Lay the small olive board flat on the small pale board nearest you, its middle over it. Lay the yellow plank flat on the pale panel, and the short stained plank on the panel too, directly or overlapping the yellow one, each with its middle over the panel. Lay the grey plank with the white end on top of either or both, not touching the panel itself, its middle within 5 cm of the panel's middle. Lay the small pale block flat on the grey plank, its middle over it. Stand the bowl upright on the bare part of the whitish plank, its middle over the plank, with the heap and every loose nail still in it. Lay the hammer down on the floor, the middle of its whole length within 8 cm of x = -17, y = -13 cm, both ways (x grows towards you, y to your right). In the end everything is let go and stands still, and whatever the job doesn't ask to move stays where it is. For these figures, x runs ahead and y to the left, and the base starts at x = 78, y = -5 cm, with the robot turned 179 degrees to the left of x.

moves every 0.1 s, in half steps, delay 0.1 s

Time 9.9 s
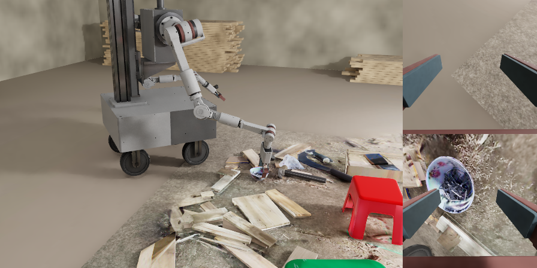C520 R587727717497593536508536407073e505629687 L544684951568566531540502408079e407636895 E500550

R502526501500500500463
R501514503500500500482
R499506502
R498506499
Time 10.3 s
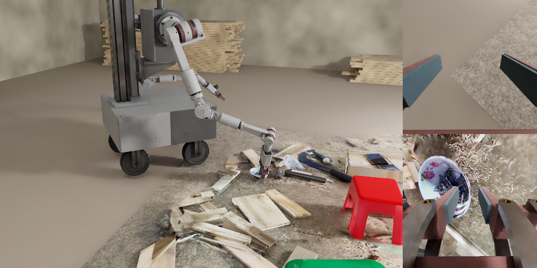C520 R587731717497593536508537407030e506629688 L544684951568566531540502408079e407636895 E500550

R500504500500500500470
R500502500500500500470
R500500500500500500483
hold
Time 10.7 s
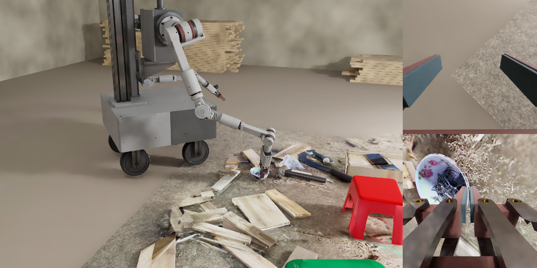C520 R587731717497593536509536407004e506629688 L544684951568566531540502408079e407636895 E500550

hold
hold
R502488501
R500476500
R500472500
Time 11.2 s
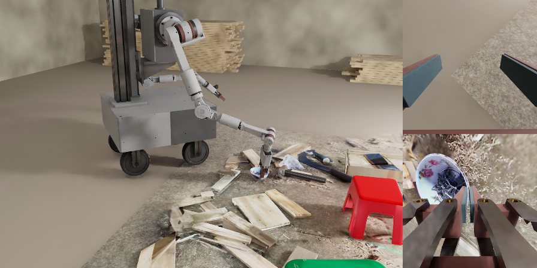C520 R587730717497593536508536407004e506629688 L544684951568566531540502408079e407636895 E500550

R500472500
R502472501
R501472498
R501480498
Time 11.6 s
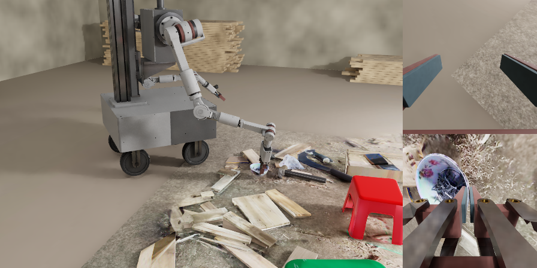C520 R587724718497593536508536407004e504629687 L544684951568566531540502408079e407636895 E500550

R493484497500504500497
R483482495500508500497
R477484492500508500497
R477484492500510500497
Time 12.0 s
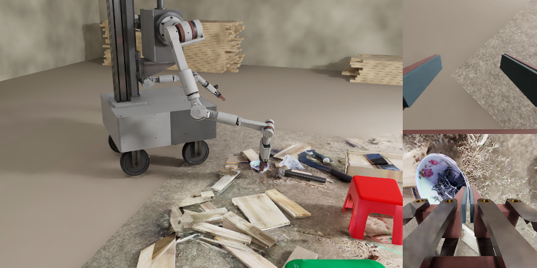C520 R585720716499593536504536407004e499629685 L544684951568566531540502408079e407636895 E500550

R479484493501510498497
R477484492501508498497
R477484492500508500497
R479486493500508500497
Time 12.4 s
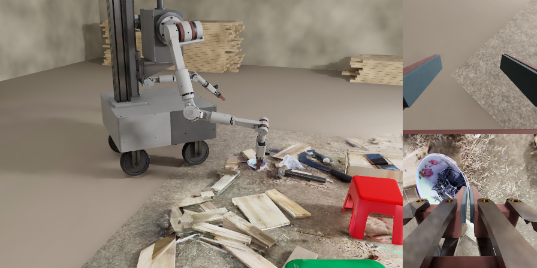C520 R580717715502593536498536407004e493630683 L544684951568566531540502408079e407636895 E500550

R479486493500508500497
R476484494500508500497
R476484494500510500497
R479484493500510500497
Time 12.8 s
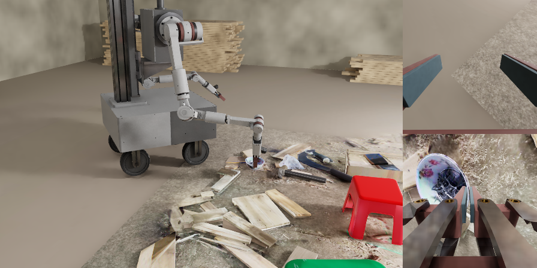C520 R576713714505593536491536407004e486630682 L544684951568566531540502408079e407636895 E500550

R479484493500508500497
R477484492500508500497
R477484492500508500497
R479484493500508500497
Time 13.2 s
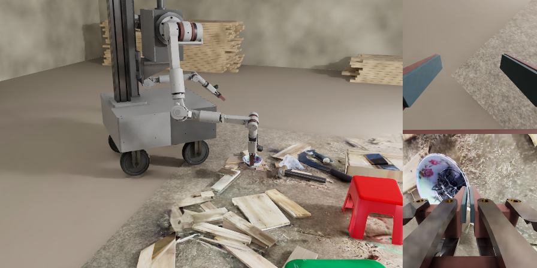C520 R572710712507593536484536408004e479629681 L544684951568566531540502408079e407636895 E500550

R488492497
R496498498
hold
hold
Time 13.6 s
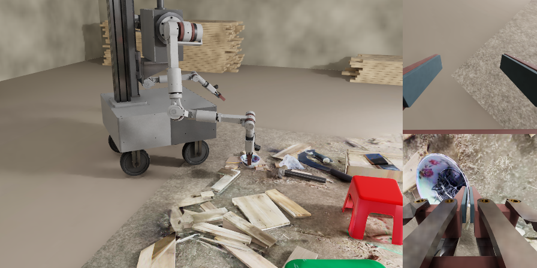C520 R569709711508593535482536409004e474629681 L544684951568566531540502408079e407636895 E500550

hold
R483508504502506501497e478500506
R436530502506520501497e418494519
R378548490506536501497e350478533
R337550463504548502497e312454544
R322538437500552504497e311432548
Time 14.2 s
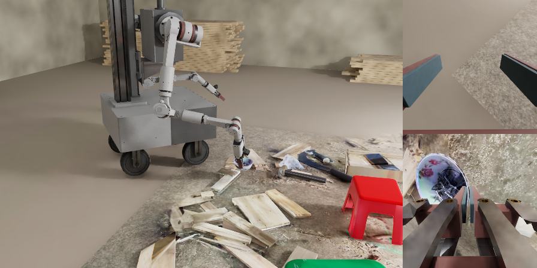C520 R553715710516592536465540415004e456626686 L544684951568566531540502408079e407636895 E500550

R340520423495548507497e345426543
R391506441494530504497e401444531
R453502477497510503497e461476514
R490500498
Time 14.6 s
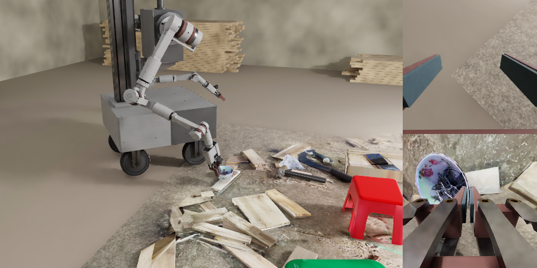C520 R525719697523593528440536428004e427614693 L544684951568566531540502408079e407636895 E500550

hold
hold
hold
R497512501
R496522505
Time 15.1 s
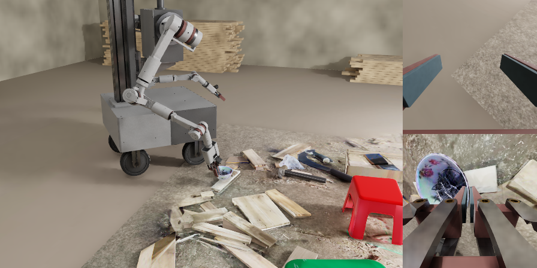C520 R525720697523593528440536428004e426614694 L544684951568566531540502408079e407636895 E500550

R495526507
R498522506
R499514502
R500510500
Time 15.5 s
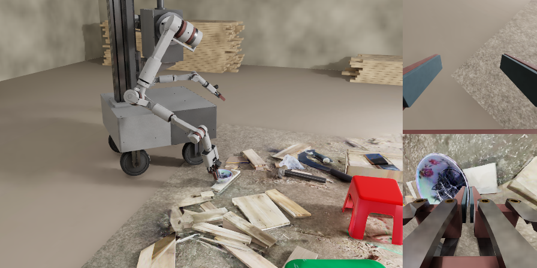C520 R524724697523593528440536428004e427615695 L544684951568566531540502408079e407636895 E500550

R499506502500500500519
R499502502500500500519
R502500501501500498515
hold
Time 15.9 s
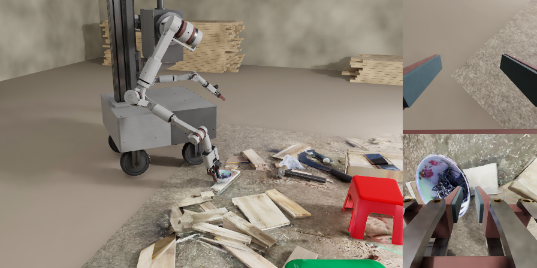C520 R525725697524593528441537428020e428615695 L544684951568566531540502408079e407636895 E500550

hold
hold
hold
R500488500500500500540
R500476500500500500540
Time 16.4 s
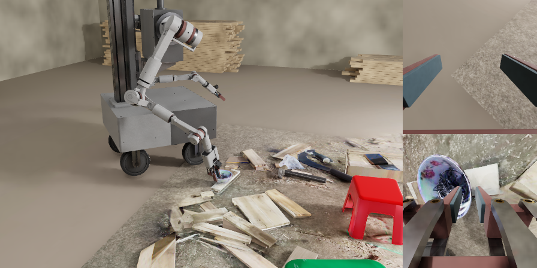C520 R525725698524593528441537428027e428615695 L544684951568566531540502408079e407636895 E500550

R500472500500500500540
R500472500500500500526
R501478498500500500514
R508484501498500499505
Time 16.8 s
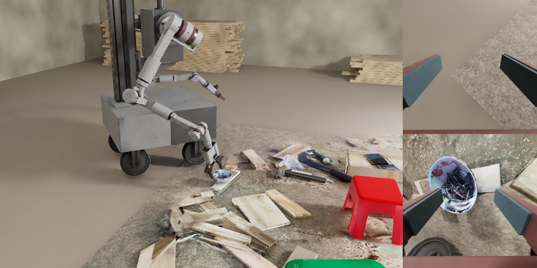C520 R525719698524593528441537428075e426614694 L544684951568566531540502408079e407636895 E500550

R517484505496500500500
R522482510
R524482510498498499500
R522482510496496500500
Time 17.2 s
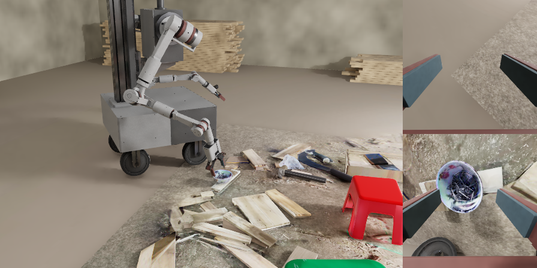C520 R528716699523594526440535428077e427615694 L544684951568566531540502408079e407636895 E500550

R523482508
R523482508498498499500
R521484507496498498500
R522484510
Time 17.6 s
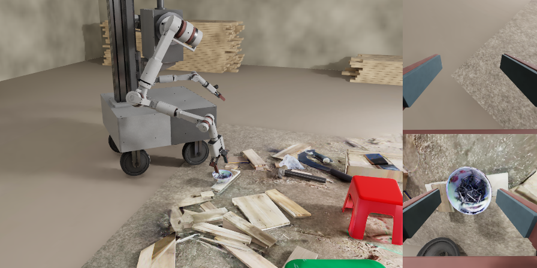C520 R532712701523594524442533426077e430617694 L544684951568566531540502408079e407636895 E500550

R522484510497498501500
R523482508
R525482509496498498500
R523484508496498500500
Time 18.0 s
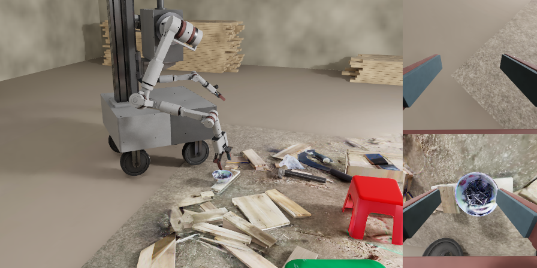C520 R537709703522595522443531424077e433619694 L544684951568566531540502408079e407636895 E500550

R522482510
R523482508496498498500
R521484507
R513490506
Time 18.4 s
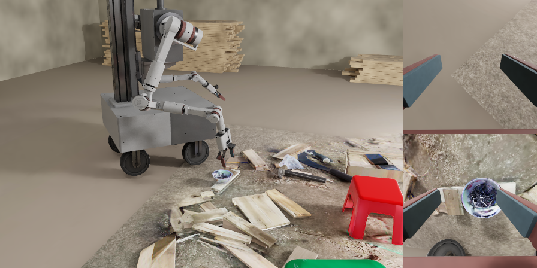C520 R541705704522596520443529423077e437621694 L544684951568566531540502408079e407636895 E500550

R504496502
hold
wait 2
R507506503e510506502
R522522510499500502500e527516508
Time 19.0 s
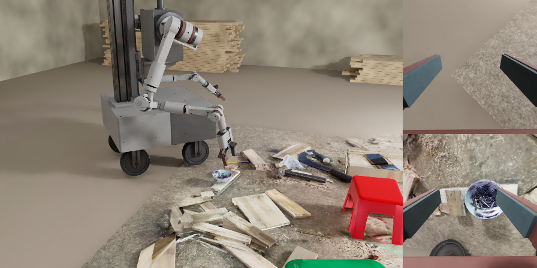C520 R543705705522596520444529423077e439622694 L544684951568566531540502408079e407636895 E500550

R541540520498502504500e550528515
R564554532e573538523
R585564546498500504500e596542531
R600568557498500505500e617544536
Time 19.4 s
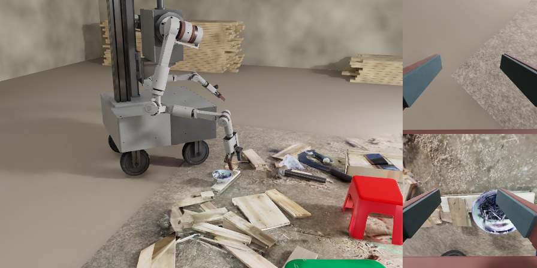C520 R553715710519596518442526423077e451628698 L544684951568566531540502408079e407636895 E500550

R616564564496498505500e632538542
R627556569494494504500e644528545
R637544571492492503500e651516548
R641528568488492502500e655502550
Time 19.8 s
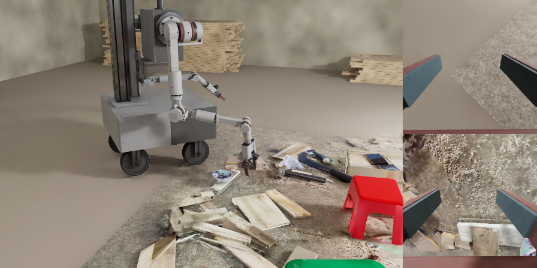C520 R577729723515598514443520420077e479634707 L544684951568566531540502408079e407636895 E500550

R641510562486490498500e651488548
R638496554486488498500e645474548
R631482544485490500500e640464544
R619470532484492497500e623458538
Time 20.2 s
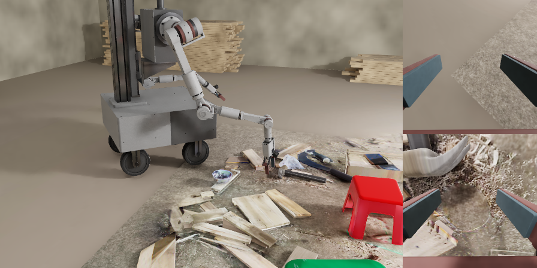C520 R606732734513599504449510415077e510632717 L544684951568566531540502408079e407636895 E500550

R606466522485492495500e602456531
R585466515488492497500e583458525
R560470507490494498500e557468518
R537480505495498498500e535480511
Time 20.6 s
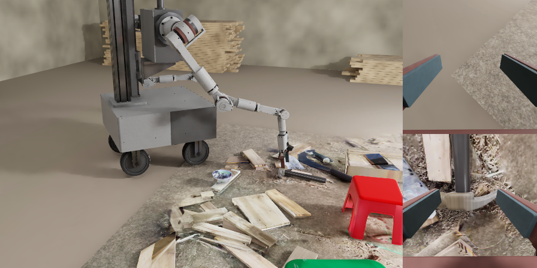C520 R626726738515599494454502411077e530624723 L544684951568566531540502408079e407636895 E500550

R514492504e514492504
hold
hold
hold
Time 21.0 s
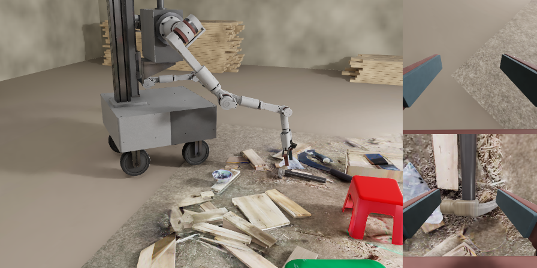C520 R630724739517598493455501411077e534621725 L544684951568566531540502408079e407636895 E500550

hold
R503512499500500500473
R504524500500500500473
R504526502500500500481
R502526501
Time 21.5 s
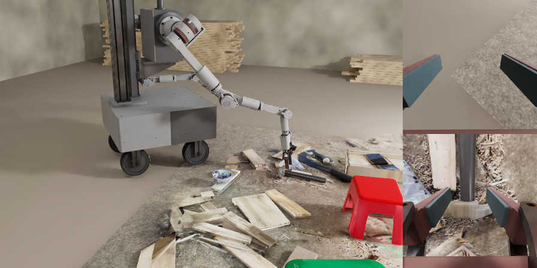C520 R629728739516598492455501411051e535620725 L544684951568566531540502408079e407636895 E500550

R500516500
R503516499
R503524499
R501526498
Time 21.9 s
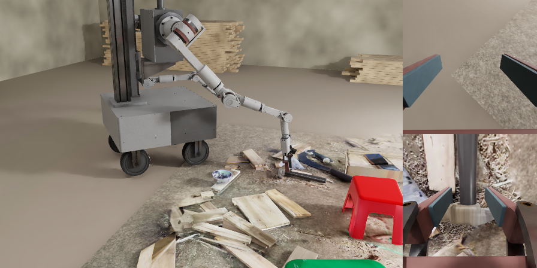C520 R630733739516598492455501411050e538619725 L544684951568566531540502408079e407636895 E500550

R501524498
R502516501
R502508501
R500506500
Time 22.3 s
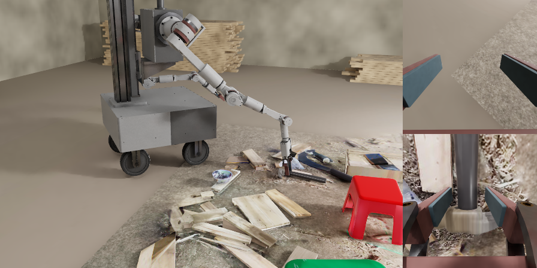C520 R630737739516598492455501411050e542616725 L544684951568566531540502408079e407636895 E500550

R500502500500500500465
R500500500500500500465
R500500500500500500476
R500498500500500500483
